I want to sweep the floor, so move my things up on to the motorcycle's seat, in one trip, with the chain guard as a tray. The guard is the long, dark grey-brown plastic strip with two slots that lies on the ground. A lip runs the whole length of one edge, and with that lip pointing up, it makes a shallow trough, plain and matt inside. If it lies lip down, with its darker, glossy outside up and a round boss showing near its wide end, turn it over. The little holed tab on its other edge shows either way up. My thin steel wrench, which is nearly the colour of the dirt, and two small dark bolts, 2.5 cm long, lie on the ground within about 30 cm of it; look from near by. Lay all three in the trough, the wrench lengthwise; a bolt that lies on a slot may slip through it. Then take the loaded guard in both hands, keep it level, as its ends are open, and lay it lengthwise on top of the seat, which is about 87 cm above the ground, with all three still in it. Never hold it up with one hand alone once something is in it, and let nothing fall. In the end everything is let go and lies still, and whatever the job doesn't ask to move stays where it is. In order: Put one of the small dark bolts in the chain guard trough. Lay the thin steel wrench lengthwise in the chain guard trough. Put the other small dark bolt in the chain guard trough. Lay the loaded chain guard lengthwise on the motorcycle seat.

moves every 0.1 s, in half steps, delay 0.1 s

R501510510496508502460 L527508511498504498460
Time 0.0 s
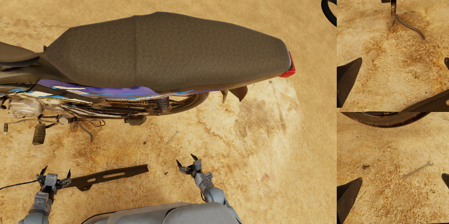C562 R627795305469558575592499538102e667707171 L464799281509560580599498490101e473714142

R502518520492514501460 L554516522496508498460
R497520526492516501460 L567518531496508498460
R494508515496510502460 L540508520498504498460
R494508515496510504467 L542508521498506498470
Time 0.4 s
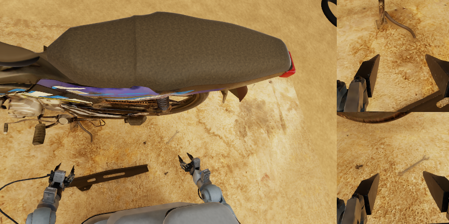C562 R628799308476562575595501530054e665713173 L473802285513562578599496486053e472718145

R500518520492516503480 L554516524496508498483
R497520526492518503493 L567516531496510496495
R496510516496510502500 L538510518
R496512516494510501500 L538510518498504498500
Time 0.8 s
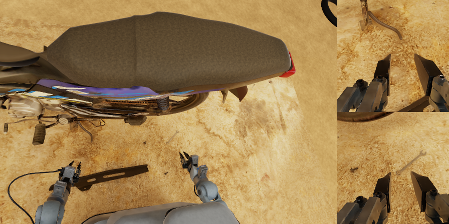C562 R628802311482565574598504520027e661719174 L483805289519563575598493481030e472722149

R500520520490514501500 L552518524496506500500
R497520528492516503500 L567518531496508498500
R498512516496510502500 L540510518498506498500
R499514514496510502500 L538510518498506498500
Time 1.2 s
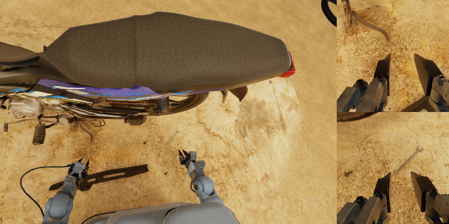C562 R628806315489569571599505510027e657726178 L493808293523565572597492477030e472728154

R502520518492516501500e493528527 L554518524496508498500
R497522526490518503500e494532538 L567518531496508496500
R496512516494508501500 L540510518
R498514516496508502500 L538512518498504498500
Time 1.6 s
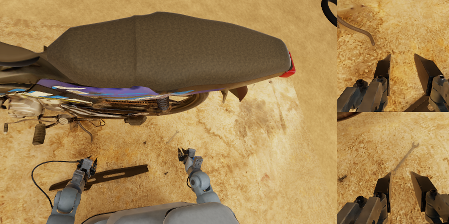C562 R628809319495573568600507500027e655731183 L503811297528566570595489472030e473733159

R502522518492516501500 L552518524496508498500
R497524524490518503500e491532543 L567518529496510496500
R496512518494510503500e520506536 L540510518
R500512516494508499500 L540512516498504498500
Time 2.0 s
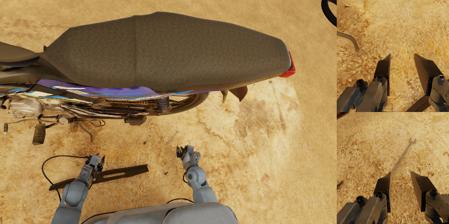C562 R629813322501577564599508490027e651737188 L513814301532567567594487468030e474739165

R500520518492514501500 L554518522496506498500
R495524524492516503500e489526545 L569518530496508496500e503530551
R498514516496510502500e520504540 L538512520498506498500e492516535
R500514516494510499500 L538514518496506500500
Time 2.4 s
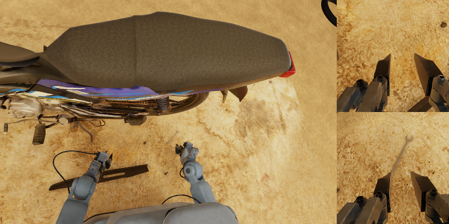C562 R629816326506580560598508480027e650741195 L524817305537568564592484464030e476743172

R500522518490514501500 L552520522494508499500
R497522526492516503500e490522551 L569516530496508496500
R500514516496510502500e522500543 L538510518
R502514516494510499500 L540512516498506498500e500514536
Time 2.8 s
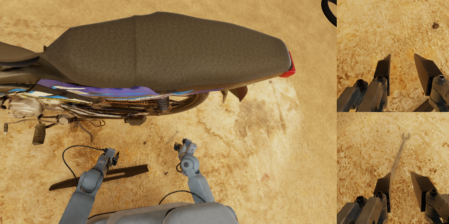C562 R629820329510583555595508471027e649744202 L533820309540569560590482461030e478747179

R500522518490514501500 L554520522496508498500e501518550
R497522526490516503500e490516557 L565520527494510497500
R500514516494510501500e521498545 L538512518496506500500
R504512517496510498500 L540512520498506498500
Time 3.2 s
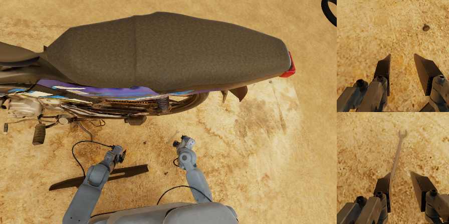C562 R629823333514586548592507461027e648747212 L544824313544570556588479457030e480751189

R500522516492514501500 L554520522496506498500
R495524524490516503500e488510557 L567520527496508496500e510514561
R502514516494510501500e515496548 L540512516498506498500e489506545
R504514517494510499500 L532514518498506502500
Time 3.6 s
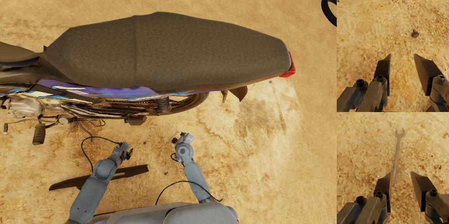C562 R629827336518589542588505452027e647748220 L554827317549570552585475453030e483754197

R502524514490516499500 L550520521496508500500
R498524522492518501500e480508554 L567518529496508496500
R500516514496510502500e506496539 L538514518496506498500e497502548
R507518513494508499500 L536518518496506500500e492500555
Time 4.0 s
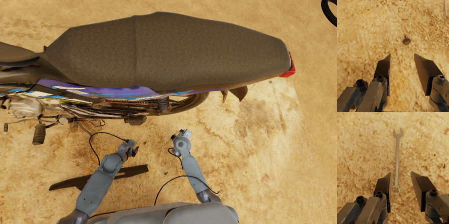C562 R629831339521591536582503443027e644750229 L564830321552571548582473450030e486755207

R503526512492512501500 L542526525498508500500
R500526514494512501500 L554524524496508498500
R503520510494508501500e495498530 L537520514496506500500
R505522509e505494525 L523522512e496496542
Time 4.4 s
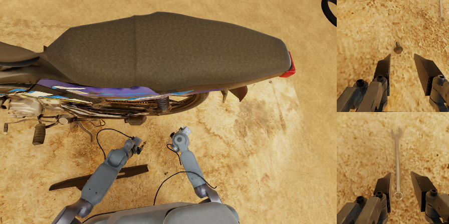C562 R630834342523592531579501438027e642750234 L572834325555571544580471447030e487756216

R507522511 L515526510e490494539
R504524504 L507528509
R502520504 L507524507
R500516504 L509516507
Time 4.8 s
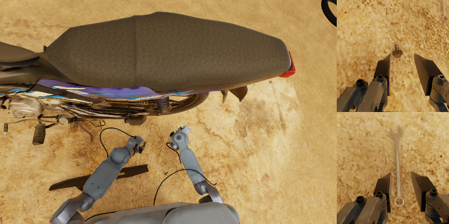C562 R631839343523593529578500437027e642749238 L576838327555572542579471446030e487755223

R502514504 L510512505e491494525
R502512504 L507512507e487492529
R500512504 L503514506
R500512504e507494511 L503514506
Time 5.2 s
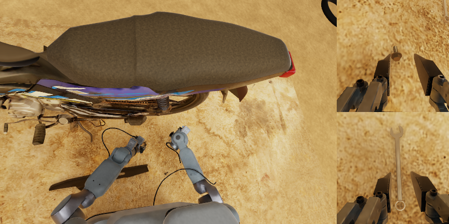C562 R631842344523593528578500437027e642749239 L578841328556571542579470446030e487754227

R500508502e509494511 L506508505
L504500502e493496513
Le489494513
L498498504
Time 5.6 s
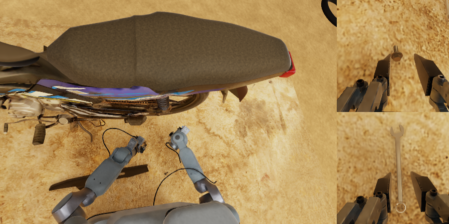C562 R631843344524593528578500437027e643749240 L579843328556572542579470447030e487754229

L500498504
hold
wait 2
R500516502 L506516503
R500532504 L510534503
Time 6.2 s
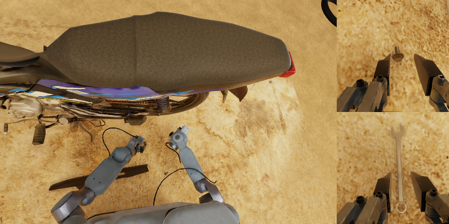C562 R631843345523593529578500437027e642749241 L579843329555571543579471446030e487754230

R502536502 L510538501
R504530500 L506532503
R504520500 L504520504e502494522
R502514500 L504514500e496494522
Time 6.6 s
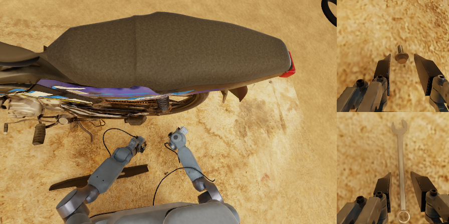C562 R631849345523593529578500437027e641749242 L580849330555571543579471446030e490754233

R500506500 L498510500
L496506500
R498502500500500500473 L498502500500500500470
R498502500500500500473 L498502500500500500470
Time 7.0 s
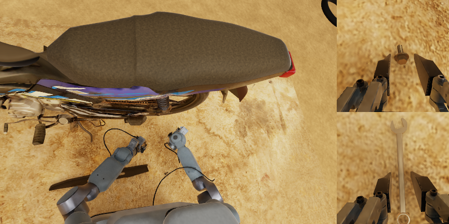C562 R631851346523593529577500437021e640749243 L581850330556571543579471446024e490753235

R498500500500500500485 L498502498498500500482
R500500500500500500494 L498502498498500500483
R500500500500500500494 L498502498500500500483
R500500500500500500494 L498502500500500500483
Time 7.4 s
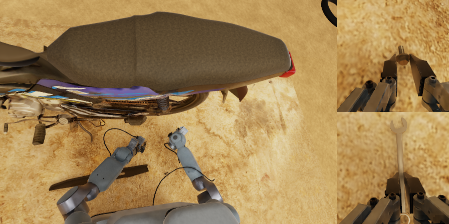C562 R631851345523593528577500437008e640749243 L581850330556571542579470446018e490753235

R498484498 L494488495
R496470496 L491474491
R492442495 L485446488
R491422491 L484422484
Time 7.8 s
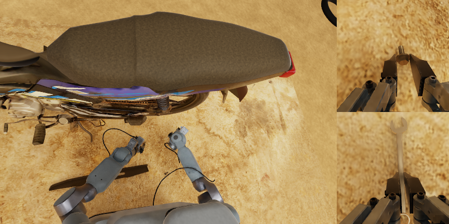C562 R631847344524593528577499437008e641749242 L579847328555572542579471446018e487753234

R490446499 L493442493
R494480503 L506472501e484496500
L506494499e493496505
hold
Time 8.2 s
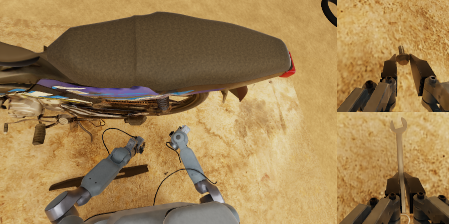C562 R630839344523593529577500437008e643749239 L577839327556572542579470446018e481752230

L502496504
L502496504
L502496504
hold
hold
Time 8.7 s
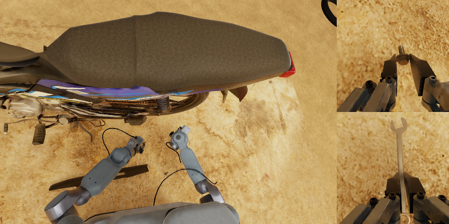C562 R630839344523593529577500437008e644749239 L577839327556572542579470446018e480752231

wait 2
R479496486500486502494 L478494484502506500490
R459492471498470504494 L453490467502510502490
R448492464497462506494 L438492455502512504490
R445490466497462508494e555472490 L447490452502514502490
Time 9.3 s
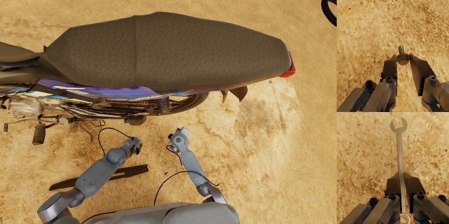C562 R625838340518594530585501448008e648747236 L570837324557572541577472443018e473750229

R448490464497462508494e560464500 L449488452502514502490
R449488466497462506494 L446488456502512502490
R446490464495462506494 L449488454502514500490
R446490464497462506494e548460517 L447490454502514502490
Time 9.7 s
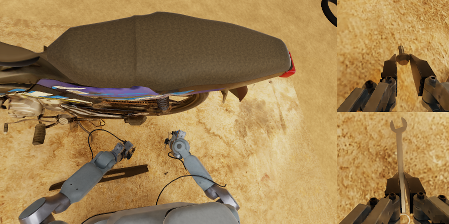C562 R616836334506595531595504470008e657742235 L560835316559572537573474436018e462745224

R449490464497462506494e553454528 L445492454502512504490
R451488467497462506494 L449490452502514502490
R445488466497462506494 L447490452502514502490
R447490466497462506494e531462533 L442492456502512502490
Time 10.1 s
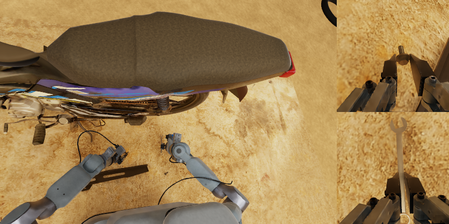C562 R604834325492596528600508500008e666734239 L547832307561572532566476428018e450737220

R447492466497462506494e532458542 L447494454502514502490
R453492469497462506494 L445498452502514502490
R449494464497462506493 L443498452500512502490
R451494465497464506494 L443500452500512504490
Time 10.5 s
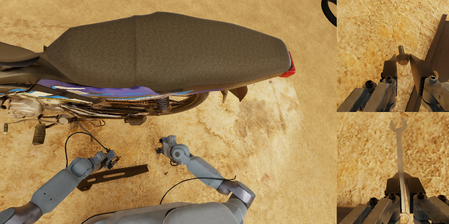C562 R595833319482596522596513524008e671728244 L537831300563572529560479423018e441730216

R449494464495462506494e512460558 L443498454502514504490
R451494467497462506493e509456567 L443498452502514502490
R455496471499462506493 L441502453502512502490
R453498465497462506493 L443506452500512504490
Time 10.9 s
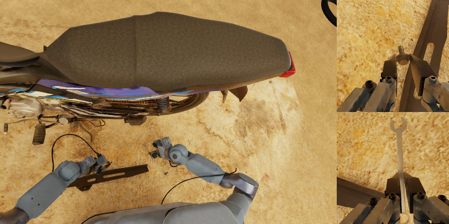C562 R583831311471595513584518551008e673721255 L524830290564573524552481417018e433721212

R453500465496464504493e487472563 L443506452500514504490
R455500469498462504493e481472564 L441506453502514502490
R455502471497462506493 L437508453502512504490
R455504467497464506493 L437510449500512504490
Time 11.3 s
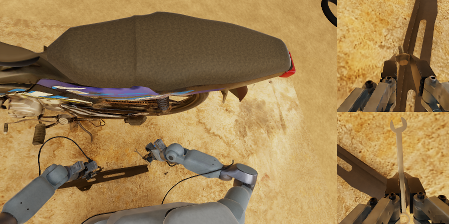C562 R573831303465594501566523572008e670716266 L513830282565574519544484412018e429714209

R455504467498464504493 L441508451500512504490e488476479
R455504467496462504493e463480562 L437510453500512504490e490478479
R457506469497462506493e457480566 L438510455500512502490
R459508473499464506493 L434512457502512504490
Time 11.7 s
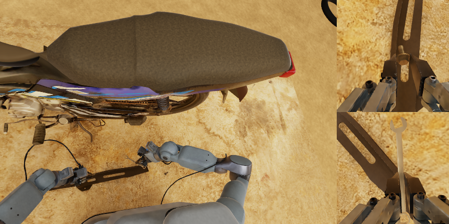C562 R563831295462592489543528586008e663714276 L501830273566574514536485408018e426709206

R459508467498464504493 L440522457502510504490
R455506469498464504493 L446534458500510504490
R455506471497462506494e435480561 L460544463498508504490
R457506471497462506493e427476563 L469550475498506502490
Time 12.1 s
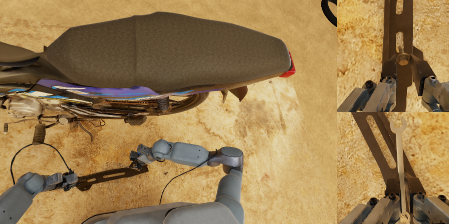C562 R553832287463590477517531593008e653713286 L490835266565575510529488405018e425707205

R464510476498462504494 L482556482
R464514476498464504494 L483562490
R468526480500468504494 L489538493
R473534485500472504494e427504526 L492514495
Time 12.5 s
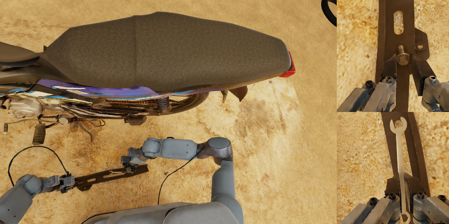C562 R544834280467587465490534594008e639711295 L488845263565575508527487404018e428713207

R489526493500484500494e450498519 L494502497
R500528504 L496502496
R502532504 L496502496
R500532498 L496502496
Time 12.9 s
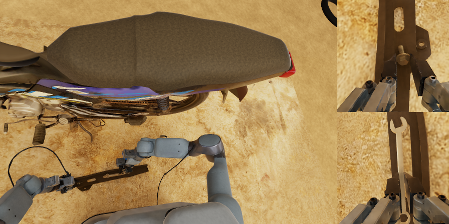C562 R540839278469587462481534592008e630712298 L487845263565575508527487405018e429714207

R500526500 L496502496
R500520502 L496502498
R502518500 L496502498
R502518500
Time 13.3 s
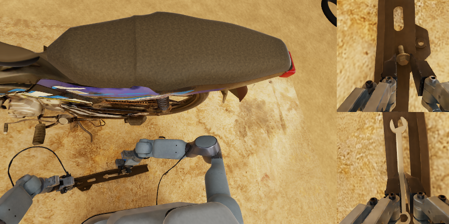C562 R540843278470587462481534592008e628715297 L487846263565576508527487405018e429714207

R500516500
R500516500
R500512500
R502506500
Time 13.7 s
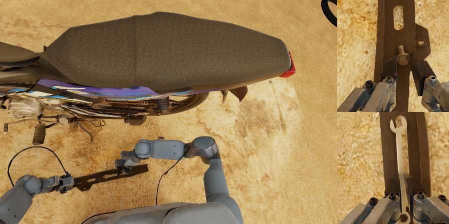C562 R540847278470587462481534592008e626717296 L487846263565576508527487405018e429714207

hold
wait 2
R499506506
R499508510
R499506508500500500514 L500500500500500500514
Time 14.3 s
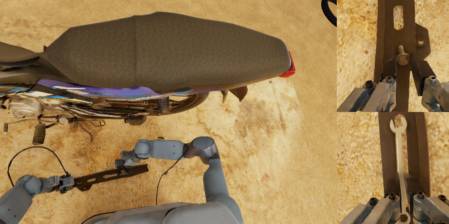C562 R540847278470587461480534592008e625717296 L487846263565576508527487405018e429714207

R502504502500500500511 L500500500500500500511
R500502500500500500508 L500500500500500500508
hold
hold
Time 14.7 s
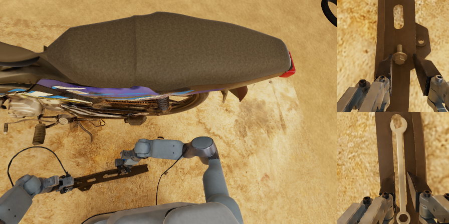C562 R540848279470587461481534592017e625717296 L487846263565576508527487405027e428713207

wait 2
R508472501 L490468499
R518444502 L476436495
R529434507502498502500 L470440495512500503489
R537438508504494504500 L479458492521500506489
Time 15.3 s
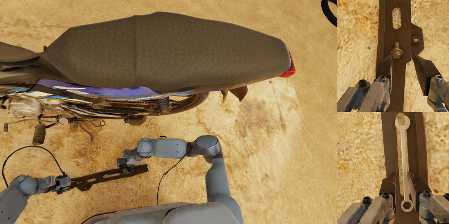C562 R543842279470587462481534592017e630713297 L482839262564576509527489404026e425707205

R554454506506490503520 L490476481525500507492
R560464502508488503520 L492484485529500509500
R542476499504492502513 L500492484519500506500
R546484499504492502500 L500494484518502504500
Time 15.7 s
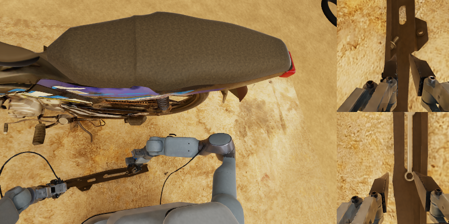C562 R554833281471588464474530592035e641704298 L478834260558578524528509404017e422697200

R558486500508490505500 L491494491525500507500
R558488500506492503500 L490496485519500506500
R554488500506492503500 L492498481519500506500
R560486500508488505500 L487496491527500509500
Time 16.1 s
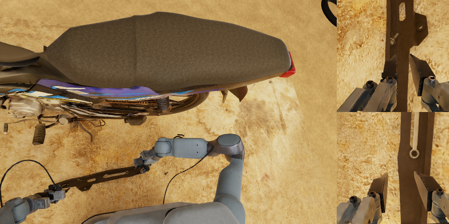C562 R565831281471589466468525591037e649699296 L476833259555575536526526407017e421693198

R556492500506492503500 L490500481519500506500
R554492500506492503500e545486475 L492502483519498506500
R562492501508488505500e552484469 L485502488525498509500
R554496500506494503500 L490504483519500506500
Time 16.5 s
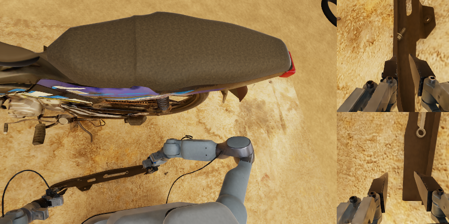C562 R577830282471590468460519590037e657694293 L473832257550571550524544414017e421693196

R553498498506492503500 L486506484519500506500
R560498502508488505500 L481504490525498509500
R556500504506492503500 L486508482519498508500
R554502502506494503500 L488510483521500508500e515528473
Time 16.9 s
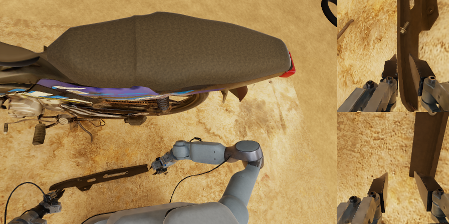C562 R590830282472591470454514587037e665691288 L470833255546564562521559422017e423696193

R562504503508490505500 L483508488527500509500e521538470
R558504502506492503500 L481510486519496506500
R556508506508492503500e532496467 L479510490521498508500
R561510509510490503500e534496463 L481508494527498511500
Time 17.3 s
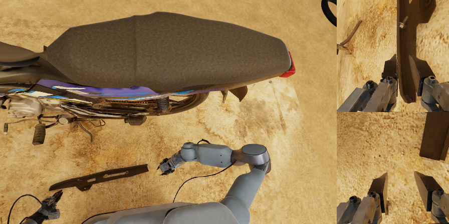C562 R600831282471592472448510585037e670688284 L468834252543556570519571432017e426702189

R558510502506494501500 L485512488519498508500
R550516503506494503500 L485514488521498508500
R550520503506492505500 L485512494525498511500
R552522502506494501500 L489516493519498508500
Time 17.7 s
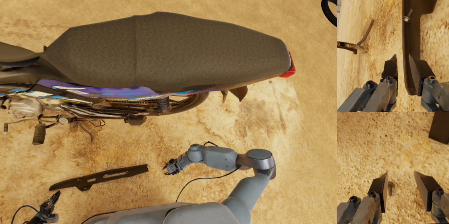C562 R612834283470592475441503581037e675688278 L465835251540543581514584448017e432711185

R530524501 L486524499512500505500
R512524497 L490530503
R506522497 L492528503
R506518499 L494522501
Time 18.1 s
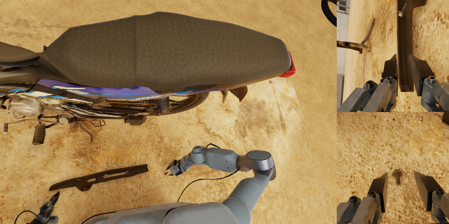C562 R617838283471593477440501580037e675689277 L464839250538539584511588454017e438720184

R504514500 L496518502
R504512500 L498514504
R504512500502498500500e501512494 L500514504
R504512500e503512492 L500514504
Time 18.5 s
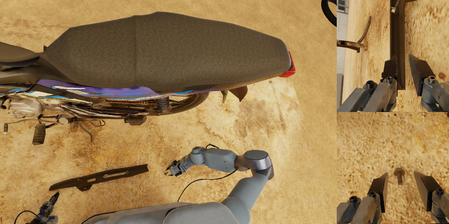C562 R618841282471593477439501579037e674691278 L463843250538539584511588454017e440724185

R502510500 L500514502
R502506502 L498508502
hold
R498500504
